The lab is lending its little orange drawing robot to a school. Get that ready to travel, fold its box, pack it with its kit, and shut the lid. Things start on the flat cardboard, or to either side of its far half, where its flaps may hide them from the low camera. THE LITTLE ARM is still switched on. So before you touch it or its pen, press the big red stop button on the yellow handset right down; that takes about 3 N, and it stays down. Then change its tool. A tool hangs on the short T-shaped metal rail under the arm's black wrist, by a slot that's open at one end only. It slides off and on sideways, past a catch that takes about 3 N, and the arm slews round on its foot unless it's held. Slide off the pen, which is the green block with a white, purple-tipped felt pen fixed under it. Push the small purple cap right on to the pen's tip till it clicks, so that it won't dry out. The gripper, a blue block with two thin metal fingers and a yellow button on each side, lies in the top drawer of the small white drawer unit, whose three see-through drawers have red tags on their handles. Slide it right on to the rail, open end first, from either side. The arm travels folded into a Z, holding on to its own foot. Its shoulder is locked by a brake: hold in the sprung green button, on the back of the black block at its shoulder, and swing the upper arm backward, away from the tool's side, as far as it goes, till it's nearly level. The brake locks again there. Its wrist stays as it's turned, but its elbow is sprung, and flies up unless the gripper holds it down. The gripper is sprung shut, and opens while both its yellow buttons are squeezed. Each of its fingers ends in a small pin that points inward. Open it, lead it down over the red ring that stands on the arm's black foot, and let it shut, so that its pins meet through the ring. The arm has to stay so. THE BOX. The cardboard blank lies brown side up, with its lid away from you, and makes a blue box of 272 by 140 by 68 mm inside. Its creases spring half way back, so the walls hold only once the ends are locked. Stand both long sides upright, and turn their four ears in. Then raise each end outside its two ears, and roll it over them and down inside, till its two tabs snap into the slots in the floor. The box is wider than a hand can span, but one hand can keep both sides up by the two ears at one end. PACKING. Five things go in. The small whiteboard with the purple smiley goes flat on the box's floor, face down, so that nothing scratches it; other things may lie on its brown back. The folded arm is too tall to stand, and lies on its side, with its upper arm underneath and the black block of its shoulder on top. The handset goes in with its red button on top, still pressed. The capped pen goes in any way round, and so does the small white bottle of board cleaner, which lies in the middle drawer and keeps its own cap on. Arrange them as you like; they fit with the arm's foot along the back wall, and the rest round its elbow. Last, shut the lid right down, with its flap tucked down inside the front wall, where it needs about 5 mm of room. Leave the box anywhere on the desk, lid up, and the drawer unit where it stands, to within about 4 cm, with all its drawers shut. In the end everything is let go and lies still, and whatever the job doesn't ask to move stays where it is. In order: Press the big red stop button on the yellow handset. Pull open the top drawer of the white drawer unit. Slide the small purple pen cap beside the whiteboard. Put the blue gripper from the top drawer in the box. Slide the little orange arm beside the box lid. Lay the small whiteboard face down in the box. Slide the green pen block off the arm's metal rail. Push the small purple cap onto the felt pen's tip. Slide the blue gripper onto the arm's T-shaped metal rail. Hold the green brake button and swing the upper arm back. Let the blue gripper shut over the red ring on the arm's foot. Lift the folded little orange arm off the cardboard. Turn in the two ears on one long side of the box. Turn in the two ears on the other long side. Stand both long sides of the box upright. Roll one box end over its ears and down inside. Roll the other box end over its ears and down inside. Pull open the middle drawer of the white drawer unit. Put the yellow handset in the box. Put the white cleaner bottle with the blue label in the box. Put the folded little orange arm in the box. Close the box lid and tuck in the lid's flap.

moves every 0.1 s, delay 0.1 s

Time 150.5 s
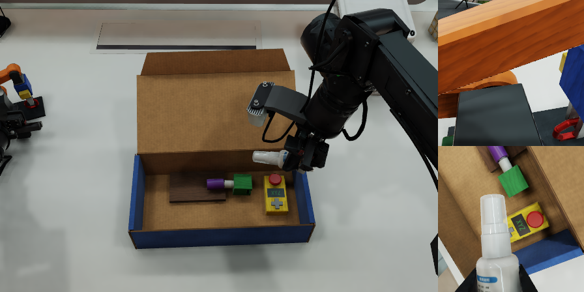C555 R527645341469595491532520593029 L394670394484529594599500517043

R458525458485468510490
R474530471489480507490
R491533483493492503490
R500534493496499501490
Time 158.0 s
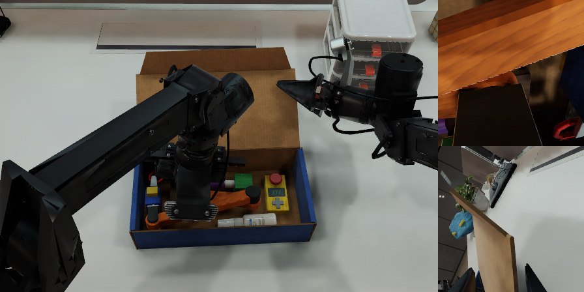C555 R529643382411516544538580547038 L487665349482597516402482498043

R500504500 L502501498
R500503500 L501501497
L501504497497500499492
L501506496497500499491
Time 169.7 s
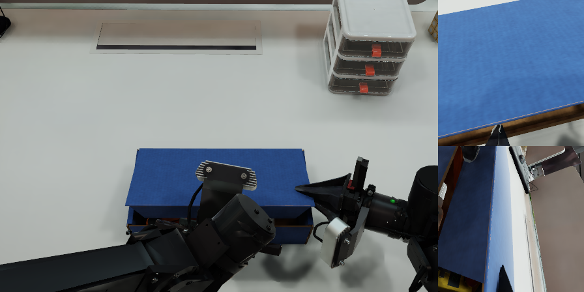C555 R531648334411514544500405531003 L505652323516571569597500477000

R501508500511499494498 L503497491
R501504502507500496498 L502491487
R501502502505501497497 L502487482
R501501503504501498497 L502490478497502500500
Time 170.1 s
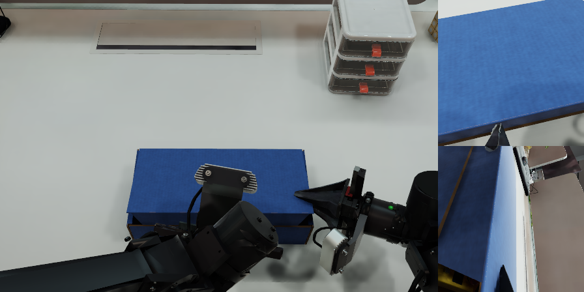C555 R531650333411515543496403524004 L505649321515568571598500479000

R501501503504501498497 L502501480495503501500
R501501503504501498497 L503508485494504501500
R501500503504501498497 L503510489494504501500
R501500503503502498497 L503510490495503501500
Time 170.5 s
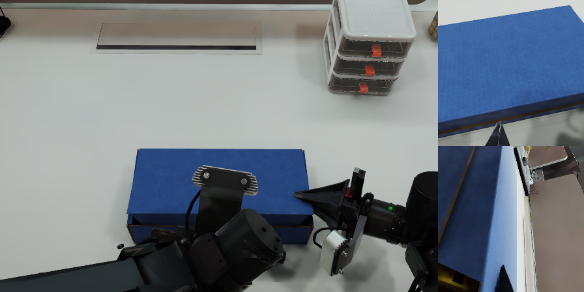C555 R531651333411515543495403523004 L505645318515567572598500480000

R501499503502502499497 L503510490495503501500
R501499504 L503510490495504501500
R501499504 L503508492495504500500
R501499504 L502507494496503501500
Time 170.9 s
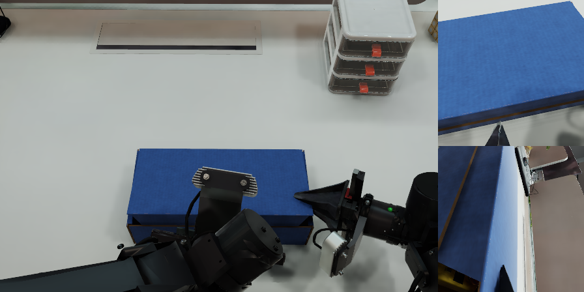C555 R531651333411515543494403522004 L505646317516569571598499479000

R501499503 L501504496
R501499503 L501502498
R501499503
R501499503
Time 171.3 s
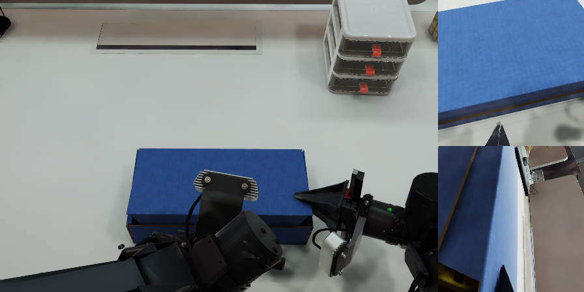C555 R531651333411515543494402521004 L505647316516571569597499478000

R501499503
R501499502
R501499502 L496496508491501502500
R501499502 L492492516482503505500
R501497502501501500514 L488494520479504506500
R501495502501501500508 L488501515479505508500
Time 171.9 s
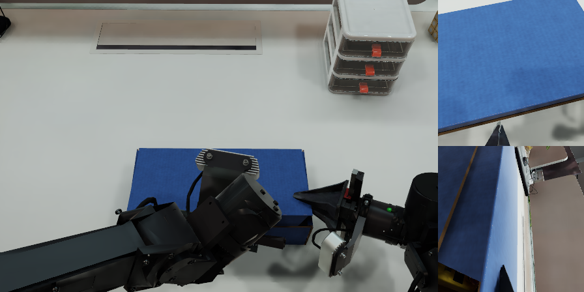C555 R531651333412515544494402521005 L504644321516580558597498476000

R509496498 L492509508487504506500
R517498493498497501500 L495513505494503503500
R522500491497497501500 L498509502
R521501489497496501500 L500504500
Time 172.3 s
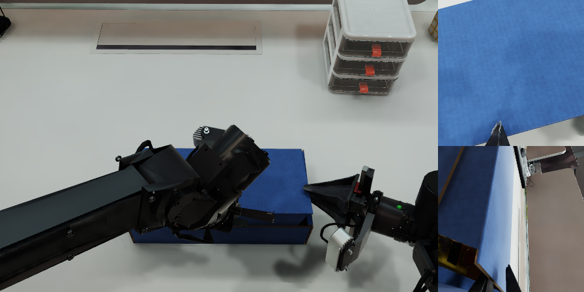C555 R536650335414515548493402518012 L502646325513588545596499473000

R520496491497504502540 L500506500
R521490492498512502540 L500512500
R522487495498518503534 L500514499
R523487498498520503516 L500516499
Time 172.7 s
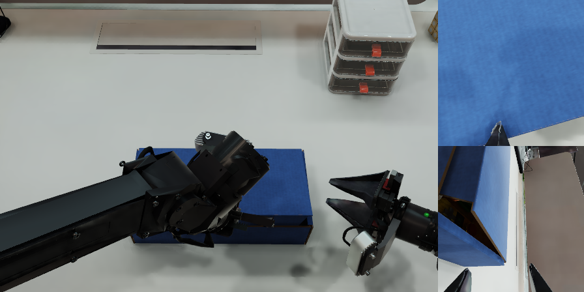C555 R545647333420515558495402518049 L502649325514588545596499472000

R524488498497520503506 L500515499
R524488498497520503500 L500513499
R514496497496512504500 L500510500
R504502497495503503500 L499509500
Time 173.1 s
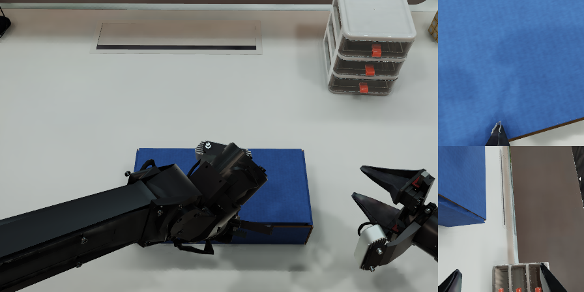C555 R554642334438514578500401517059 L502654324514588545596499472000

R499504496496499503500 L500507500
R498503496497498503500 L499505499
R498502497498498502500 L498505498
R498502497498498502500 L498505498
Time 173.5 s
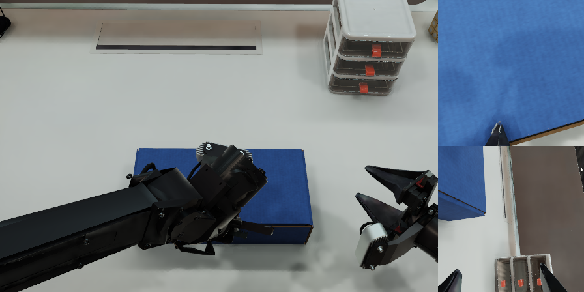C555 R555642334441514579501402519059 L502655325515588546596498472000

R497502497498498502500 L498505498
R498502497 L498505498
R499501498 L498505498
L498504498
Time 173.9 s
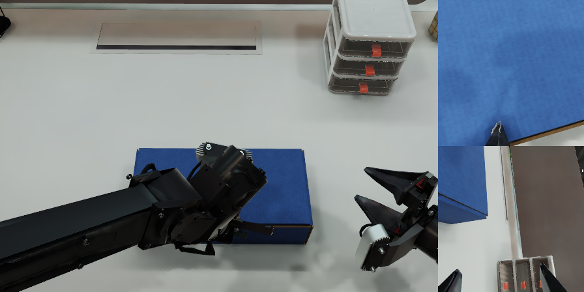C555 R555642333439515578503402520059 L502655325515588546596498472000

L498504498
L498504498
L498504498
L498504498
L498504498
L498504498
L498504498
L498504498
L498504498
L498494497
L497485497
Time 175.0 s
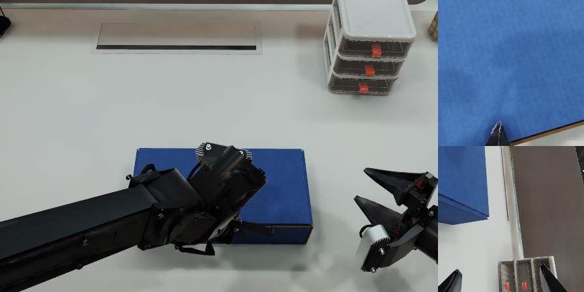C555 R554642333439515578503402521059 L502655325515588546596498472000

L487476489499500501540
L481468485501499499540
L474466480502499498540
L470471478502499499529
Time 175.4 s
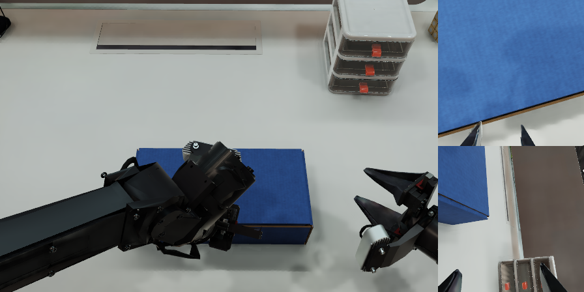C555 R554642333439515578503402521059 L496648320513589544596500472037

L468473476501499499516
L468472476502499499506
L480481486
L493490497
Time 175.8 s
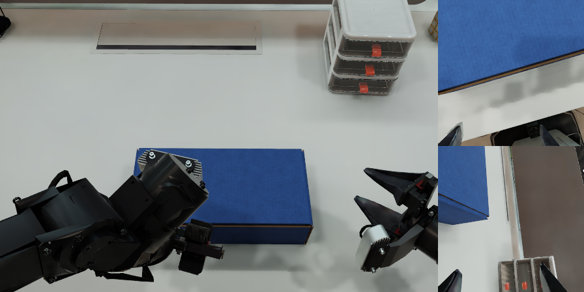C555 R554642333439515578503402521059 L485639310514589544596499472059

L499495502
L500495503
L500495503
L500494503
L500495503
